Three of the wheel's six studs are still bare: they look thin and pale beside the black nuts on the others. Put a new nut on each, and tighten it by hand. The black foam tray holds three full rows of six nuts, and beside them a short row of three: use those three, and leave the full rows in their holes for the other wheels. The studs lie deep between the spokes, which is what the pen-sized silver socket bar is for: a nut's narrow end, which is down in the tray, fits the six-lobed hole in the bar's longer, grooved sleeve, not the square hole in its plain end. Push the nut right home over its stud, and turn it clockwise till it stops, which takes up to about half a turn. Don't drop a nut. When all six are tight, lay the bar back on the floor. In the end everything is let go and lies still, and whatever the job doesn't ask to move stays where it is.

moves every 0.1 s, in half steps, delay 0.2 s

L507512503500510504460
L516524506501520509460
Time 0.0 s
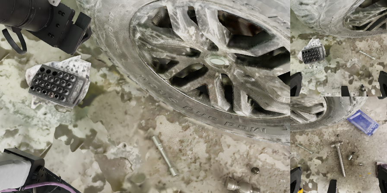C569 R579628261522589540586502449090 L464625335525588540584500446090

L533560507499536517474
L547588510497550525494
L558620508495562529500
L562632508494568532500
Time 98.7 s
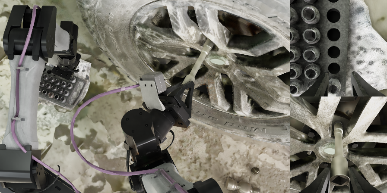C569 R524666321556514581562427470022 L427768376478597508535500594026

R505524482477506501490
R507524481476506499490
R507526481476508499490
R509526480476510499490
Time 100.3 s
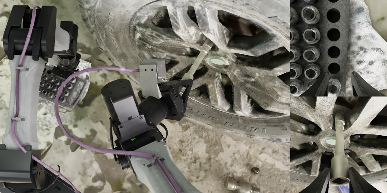C569 R523665322565531569565429471021 L427768376478597508535500594026

R505514490490502495490
R501510494496498493490
R502510492497496492490
R503512491499494491490
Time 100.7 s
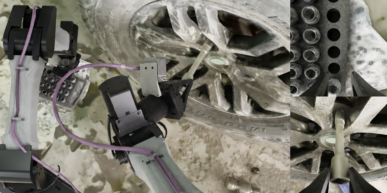C569 R523665322566533568565430471021 L427768376478597508535500594026

R504514488497496492490
R505516485496496493490
R503514486494498494490
R503512486494498494490
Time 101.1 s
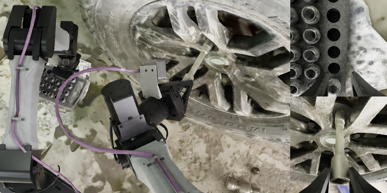C569 R524665321566530569563428471021 L427768376478597508535500594026

R502512484492498495490
R502512484492498495490
R503512486492498495490
R500512486493498497490
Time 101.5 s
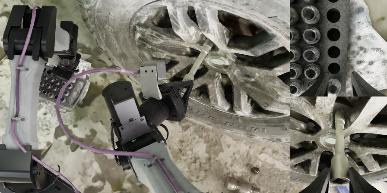C569 R524666321566530569563428471021 L427768376478597508535500594026

R501510487493500497490
R501510487492500495490
R501510487492500495490
R504510488492500495490
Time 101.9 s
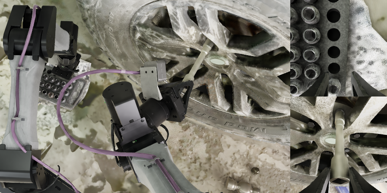C569 R524666321565529570563428471021 L427768376478597508535500594026

R505510490492500495490
R505510492492500495490
R503508493493500497490
R504508495493500497490
R502508496493500497490
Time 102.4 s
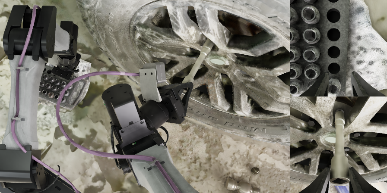C569 R524666320565530570563428472021 L427768376478597508535500594026

R502508496
R502508496
R501508497
R501508497
R502506499
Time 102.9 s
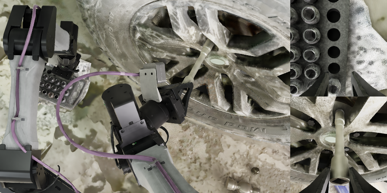C569 R524666320565530570563427472021 L427768376478597508535500594026

R502506499
R500504500
R498504501
R498504501
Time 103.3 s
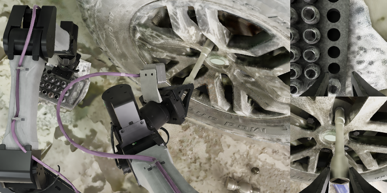C569 R524666320566530569562426473021 L427768376478597508535500594026

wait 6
R498504511512498518490
R497504518523496533490
R499504520538496559490
R500500522549496580490
R496490524559494600490
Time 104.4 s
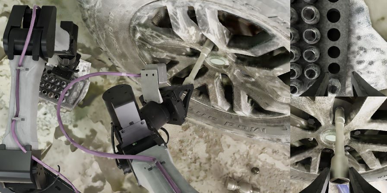C569 R525667320564531570567433468021 L427768376478597508535500594026

R490482525566496610490
R484468527573496622490
R483460530579500630490
R482450531583500632490
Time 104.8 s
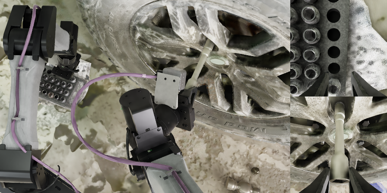C569 R526669320549540577587471460021 L427768376478597508535500594026

R483438532588502636490
R488428529589504635490
R494418528592506639490
R504426521583508625490
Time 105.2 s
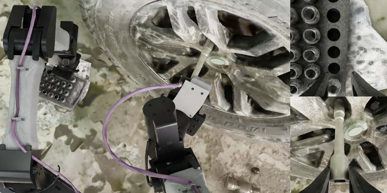C569 R524670320530541586589520460021 L427768376478597508535500594026

R513434513574510614490
R518446510557514589490
R523460506544516569490
R524462508533516548490
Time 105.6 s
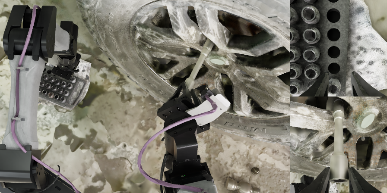C569 R523669321512530595568567470021 L427768376478597508535500594026

R524462508529518538490
R524462508526518533490
R524462508524518530490
R526462507523516528490
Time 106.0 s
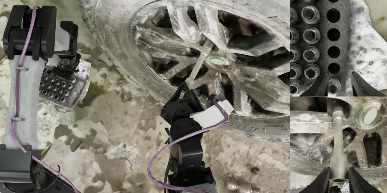C569 R523669321509525596558577474022 L427768376478597508535500594026

R526464507522516524490
R523464506521516522490
R523464506520516520490
R523464506518514517490
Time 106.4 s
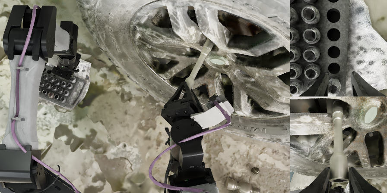C569 R523669321509524597555580475021 L427768376478597508535500594026

R523466506516514514490
R523468506515512509490
R522470508513512506490
R520472506510510501490
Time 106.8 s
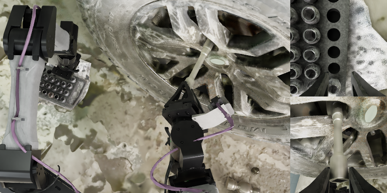C569 R523668321509523597549584476022 L427768376478597508535500594026

R520474506509510496490
R512484504503506486490
R512486504502506484490
R512486504502506484490
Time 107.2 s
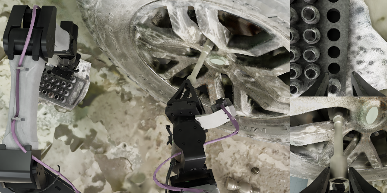C569 R524666321510519598541589478021 L427768376478597508535500594026

R514486503502506484490
R512486504502506484490
R512486504502506484490
R514486503502506484490
R512486504502506484490
R514486503502506484490
R512486504502506484490
R512486504502506484530
R514486503502506484530
R508488505501502483525
R455498508494478483500
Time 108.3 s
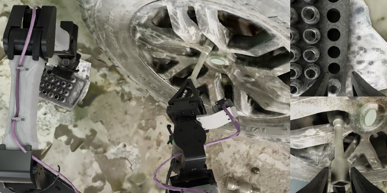C569 R532665321522516596537590476049 L427768376478597508535500594026

R434506509491468482500
R442510506489470483500
R457514504489474486500
R472530497476482470500
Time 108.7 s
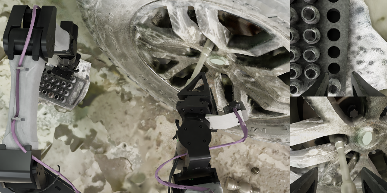C569 R531663322523514596539589477050 L427768376478597508535500594026

R483540492465488453500
R495540489452494426500
R506534487442498406500
R513520487439502390500
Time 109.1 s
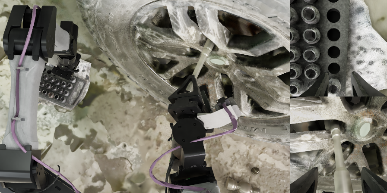C569 R527668321520524595557576469050 L427768376478597508535500594026

R516512485435504380500
R518510484430504373500
R520508483428506370500
R517512486427508368500
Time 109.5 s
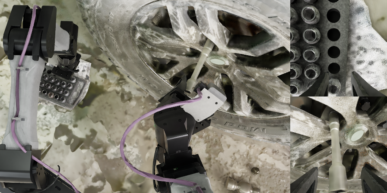C569 R527668322532533589583535457050 L427768376478597508535500594026

R516522487426510370500
R511528488433510384500
R509524487441508400500
R508520490456506428500
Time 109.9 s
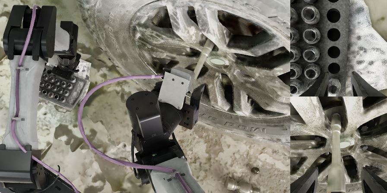C569 R526667322553531579584468456050 L427768376478597508535500594026

R506518494471506452500
R505512497485504474500
R503508498493504485500
R503504501498502494500
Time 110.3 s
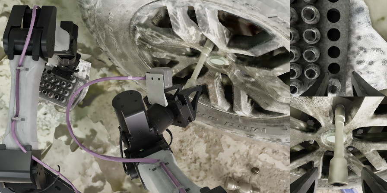C569 R526670321564527572565432467050 L427768376478597508535500594026

R503504501
R501506502
R501506502
R501508502
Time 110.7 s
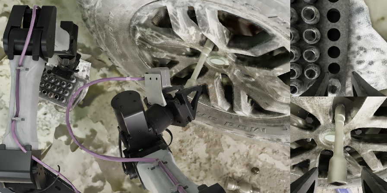C569 R527670320566526571562428468050 L427768376478597508535500594026

R500506500
hold
hold
hold
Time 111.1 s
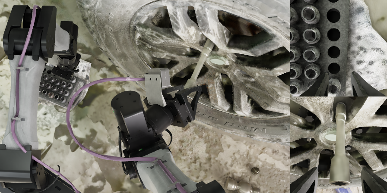C569 R527671320566525571562428468050 L427768376478597508535500594026

R500500500500500500460
R500500500500500500460
R500500500500500500468
R500500500500500500480
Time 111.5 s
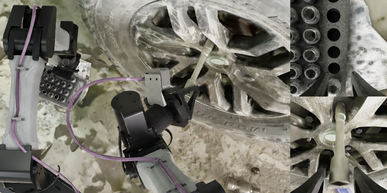C569 R527670320566525571562428468027 L427768376478597508535500594026

R500500500500500500480
R500500500500500500480
R502508496493502504490
R505516492485502507490
R499508498493502526490
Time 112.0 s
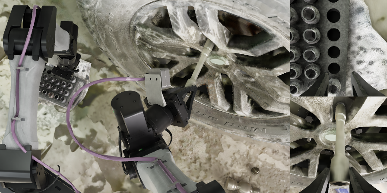C569 R527670321566525571562428468021 L427768376478597508535500594026

R495498503500500545490
R490488511518494569490
R488476518535492587490
R485472521547492603490
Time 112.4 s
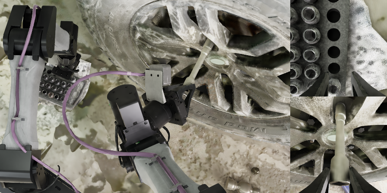C569 R526670321565531570569437465021 L427768376478597508535500594026

R481466526558492612490
R481462526564490618490
R481456526569490622490
R488458522564492611490
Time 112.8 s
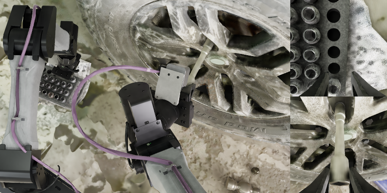C569 R525669322550542576587475457021 L427768376478597508535500594026

R495460518559494600490
R501466513546498575490
R506470510536500555490
R506470510529502541490
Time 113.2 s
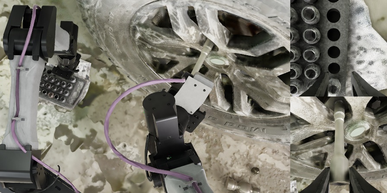C569 R524669322528542586587527458021 L427768376478597508535500594026

R506470510524504534490
R506470510522504531490
R508468509520504528490
R508470509520504528490
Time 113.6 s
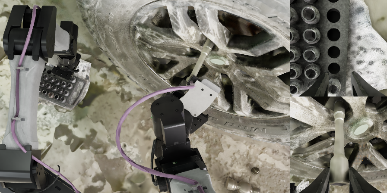C569 R524669322525541588585533460021 L427768376478597508535500594026

R508470509519504526490
R506470510518504524490
R504472509515504516490
R505472508516504514490
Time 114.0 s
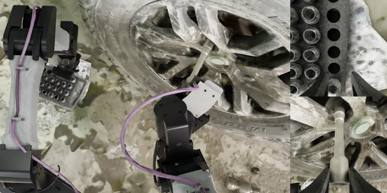C569 R524669322523541588584538461021 L427768376478597508535500594026

R505474508514504510490
R505474508513504509490
R505474508513504509490
R505474508512504507490
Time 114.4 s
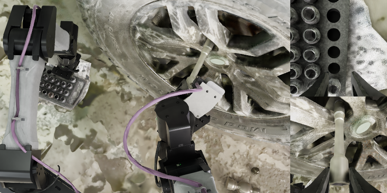C569 R524669322521541589582542461021 L427768376478597508535500594026

R505474508510504505490
R505474508510504505490
R505476508512504504490
R505476508511504502490
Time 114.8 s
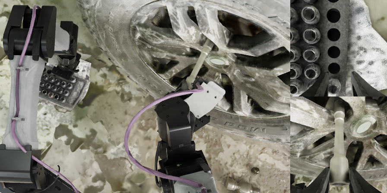C569 R524669322521540589581544461021 L427768376478597508535500594026

R505476508510504501490
R505476508510504501490
R505476508510504501490
R505476508510504501490
R504482507501504487490
R503488505495504474490
R494466516516502506490
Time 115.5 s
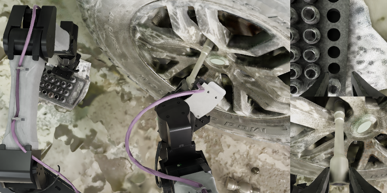C569 R524669322520540589581545461021 L427768376478597508535500594026

R486446526537500538490
R495462518535502544490
R507480507532504542490
R507480507523502525490
R505480508517504515490
R506482510510504505490
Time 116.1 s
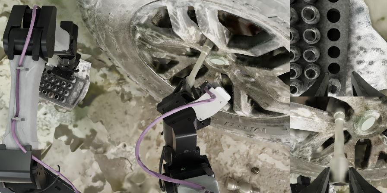C569 R523668322514535593570563466021 L427768376478597508535500594026

R506482510509504503490
R506482510508504502490
R506484510510504501490
R506484510510504501490
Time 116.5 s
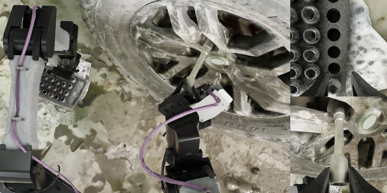C569 R523668322513534593568565467021 L427768376478597508535500594026

R506484510509504499490
R506482510509504499490
R506484510509504499490
R506484510509504499490
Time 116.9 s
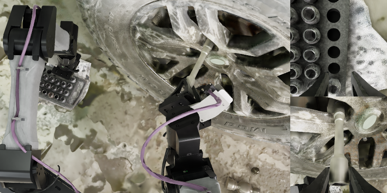C569 R523668322513534593568566467021 L427768376478597508535500594026

R506484510509504499490
R506484510508504497490
R507486507500504486490
R506490506493502471490
R499464513515500505490
R492438522538500537490
R500460514535500544490
R509484506530502540490
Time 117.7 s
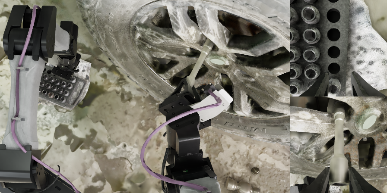C569 R523667322512533593567567467021 L427768376478597508535500594026

R507486507522504524490
R505484508516504514490
R505484508513504509490
R505484508510504508490
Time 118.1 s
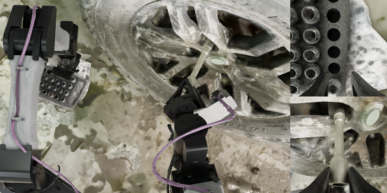C569 R523667322507527596555579474021 L427768376478597508535500594026

R505484508510504505490
R505484508508506505490
R505484508509504503490
R505484508509504503490
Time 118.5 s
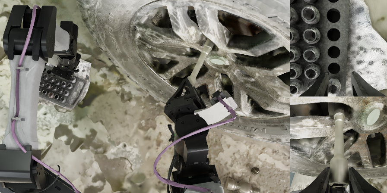C569 R524667322507526596554580475021 L427768376478597508535500594026

R505484508509504503490
R505484508508504502490
R505484508508504502490
R505484508508504502490
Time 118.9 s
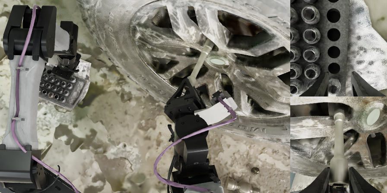C569 R524667322507525596553581475021 L427768376478597508535500594026

R505484508508504502490
R503488508500506488490
R502492506494506475490
R499462513517504508490
R495434518540502541490
R501460513536502546490
R509488506530504543490
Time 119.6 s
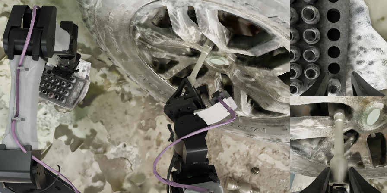C569 R523667322507524597550583476021 L427768376478597508535500594026

R509488506523502528490
R506486506514504515490
R506486506509504506490
R507486507508504505490
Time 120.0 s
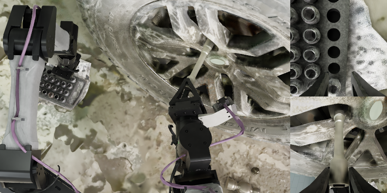C569 R523667323504516599536592484021 L427768376478597508535500594026

R506486506507504503490
R506486506507504503490
R506486506506504501490
R506486506506504501490
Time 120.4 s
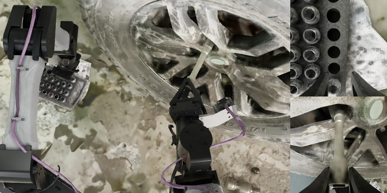C569 R523667323503515599534593484021 L427768376478597508535500594026

R506486506506504501490
R506486506506504501490
R506488506506504501490
R506488506506504501490
R506488506506504498490
R503490505503504498490 L497502499
R500494504502502496490 L494504502
R499498503497502492490 L497512499500502500500
R497502502495500489490 L501520497
R496504500493500485490 L506526494
R494508499489500483490 L511532491
R492508495488500482490 L515530486
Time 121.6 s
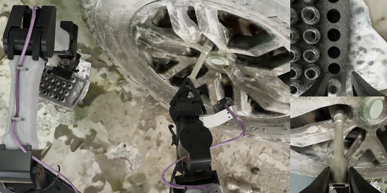C569 R523666323503515599533593485021 L427769376478597509535500594026

R491508494487500480490 L516524485
R487508484490500480490 L518518488
R485506476490502480490 L517516486
R481508460490504480490 L511516484
